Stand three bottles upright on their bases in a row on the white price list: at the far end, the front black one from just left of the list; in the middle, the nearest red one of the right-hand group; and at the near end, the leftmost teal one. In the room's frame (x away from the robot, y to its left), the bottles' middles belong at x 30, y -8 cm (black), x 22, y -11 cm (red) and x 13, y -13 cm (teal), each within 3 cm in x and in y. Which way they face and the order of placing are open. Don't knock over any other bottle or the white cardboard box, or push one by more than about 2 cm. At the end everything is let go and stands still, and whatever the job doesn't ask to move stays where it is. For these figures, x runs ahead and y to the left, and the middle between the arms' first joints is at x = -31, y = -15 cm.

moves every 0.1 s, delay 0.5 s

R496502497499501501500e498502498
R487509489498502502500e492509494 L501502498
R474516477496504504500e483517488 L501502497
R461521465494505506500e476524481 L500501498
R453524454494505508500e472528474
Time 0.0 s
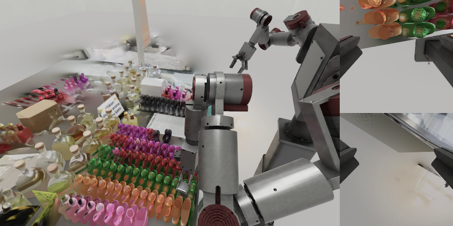C537 R605634543470595511474481595082e658592571 L511636333501600501542498591082e517589287

R449524444493505510500e469530467
R448520435493503511500e469530462
R451514430493502511500e470527459
R455507427493501512500e473524458
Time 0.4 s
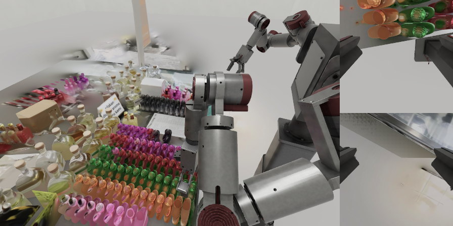C537 R594639535465593508481484597082e653597566 L511636333501600501542498591082e517589287

R463501429493500513500e479520460
R472497436494499511500e484515465
R481496450495498508500e488510472
R489496469497498505500e494506483
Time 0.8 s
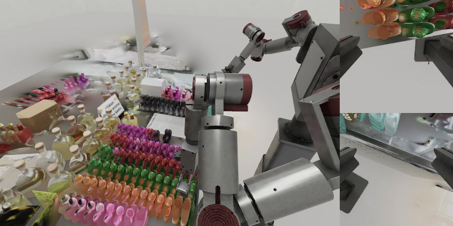C537 R572647511451587503491492599082e642608552 L511636333501600501542498591082e517589287

R497499488e498502494
R501501497
R502502500
R502502500
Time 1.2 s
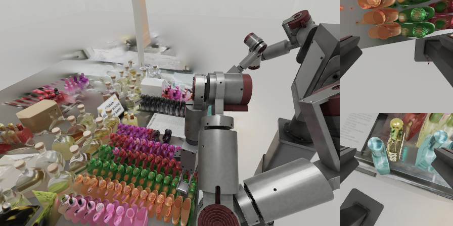C537 R559646486437578495492500600082e634615539 L511636333501600501542498591082e517589287

R502502500
R502502500
hold
hold
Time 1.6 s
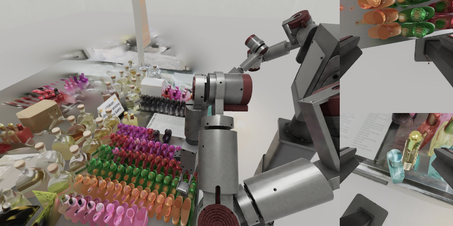C537 R558645483436576494491500600082e633616536 L511636333501600501542498591082e517589287

hold
R496501499500500500460
R493502499500500500460
R493502499500500500469
R494503499500500500488
R495504499
R497504499
R499504500
R500505500
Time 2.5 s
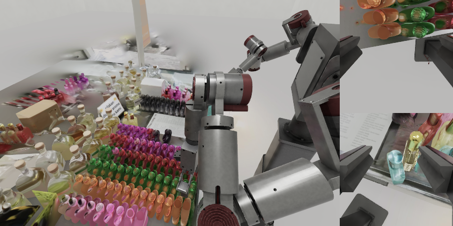C537 R556646483436577494491500600043e633616535 L511636333501600501542498591082e517589287

R500505500
R500505500
R500504500
R500503500
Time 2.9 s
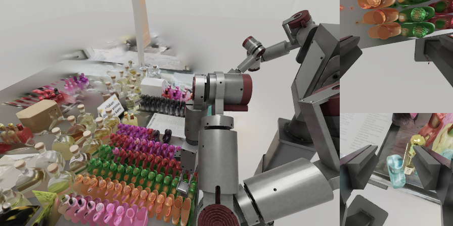C537 R554647483436576494491501600042e633616535 L511636333501600501542498591082e517589287

R500502500
R500503501
R500503500
R500503500e504504496
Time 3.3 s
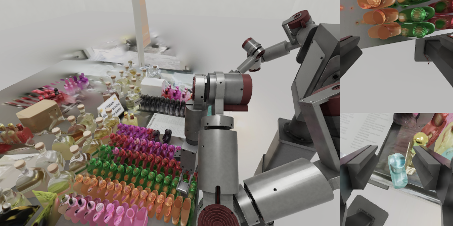C537 R554649482436576494491501600042e634617535 L511636333501600501542498591082e517589287

R500503500e504504496
R501503500
R501503500
R500503500
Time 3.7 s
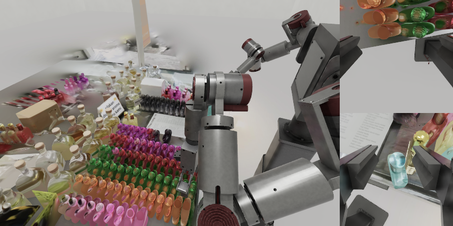C537 R554650482436576494491501600042e635617535 L511636333501600501542498591082e517589287

R500503500
R500502500
R500502500
R500503500
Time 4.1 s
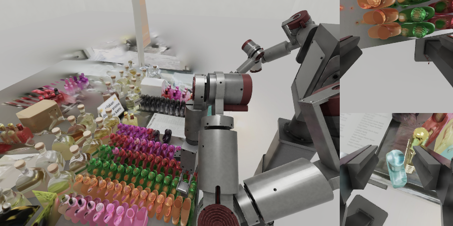C537 R554651483436576494491501600042e636618535 L511636333501600501542498591082e517589287

R500502500
hold
hold
hold
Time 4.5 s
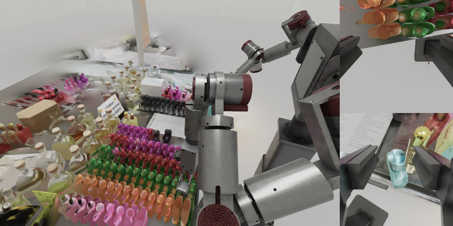C537 R554652482436576494491501600042e637618535 L511636333501600501542498591082e517589287

hold
R500500500501500500460
R501501500501500500460
R500500500500500500470
R500500500500500500483
R500500500500500500484
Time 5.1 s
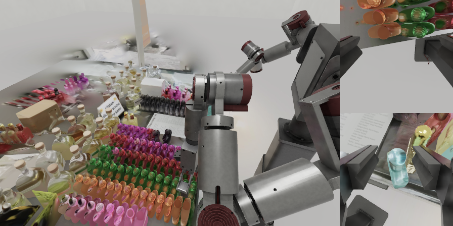C537 R554653482436576494491501600042e637618535 L511636333501600501542498591082e517589287

R500500500500500500484
R500494500
R500488500
R500475499
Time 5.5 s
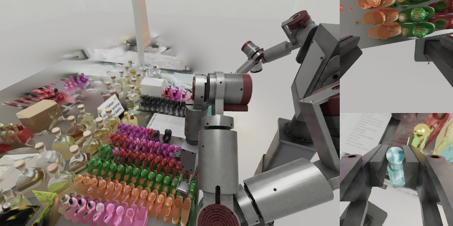C537 R554653483436576495491500600016e636618535 L511636333501600501542498591082e517589287

R499464499
R498452499
R498445499
R498465498
R497487497
hold
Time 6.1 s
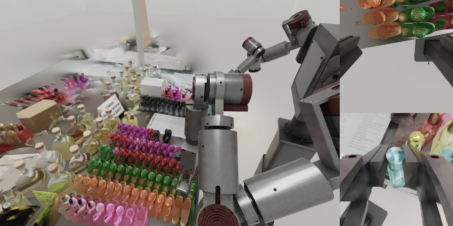C537 R555644483436577495492500600016e630615533 L511636333501600501542498591082e517589287

hold
hold
R498501497e500501498
R490502487498499500490e499502493
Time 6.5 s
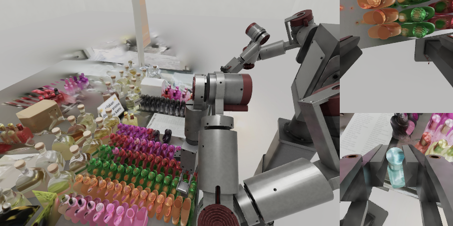C537 R554630483436576495492500600016e620609529 L511636333501600501542498591082e517589287

R480505475496497499490e498504485
R472509465496496499490e497506478
R467514459496495499490e497507472
R465518455497494500490e497507469
R467523455499495500490e498506467
R470526457501495500490e498504467
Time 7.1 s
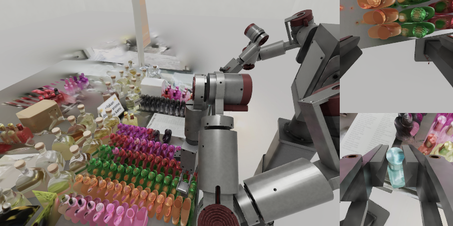C537 R550631478436577491489502599016e620610526 L511636333501600501542498591082e517589287

R474526461502494501490e500503469
R480525467503495501490e501503473
R488521475503496500490e501502479
R493512484502497500490e501501487
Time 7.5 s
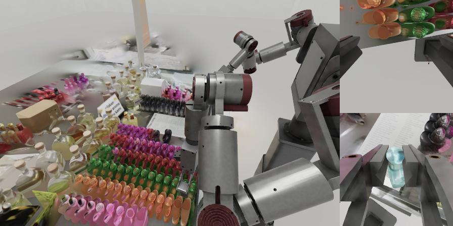C537 R535639461437576484482505598016e619612515 L511636333501600501542498591082e517589287

R497504493e501501495
R500501498
hold
hold
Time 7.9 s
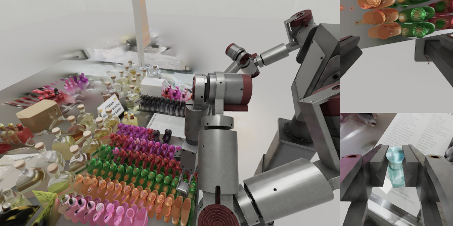C537 R527649448438577483475501597016e619613505 L511636333501600501542498591082e517589287

hold
hold
R500501500
R500502500
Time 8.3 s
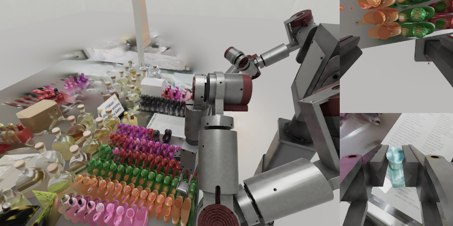C537 R526650446438577483474501597016e619613502 L511636333501600501542498591082e517589287

R500502500
R500502500
R500503500
R500503500
R500503500
R500503500
R500503500
R500503500
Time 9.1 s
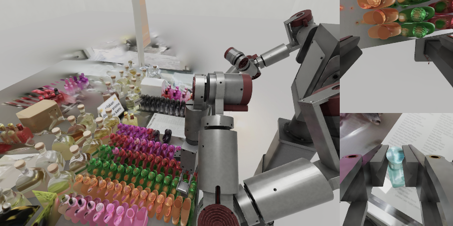C537 R526651446438577483474501597016e619614502 L511636333501600501542498591082e517589287

R500502500
R500502500
R500503500
R500503500e504503497
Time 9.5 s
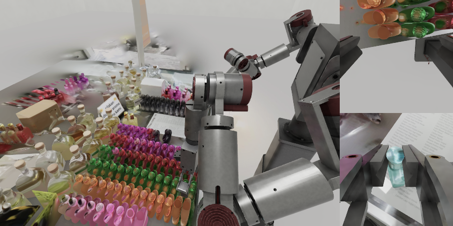C537 R526652446438577483474501597016e620614502 L511636333501600501542498591082e517589287

R500503500
R500500500
R500500500
hold
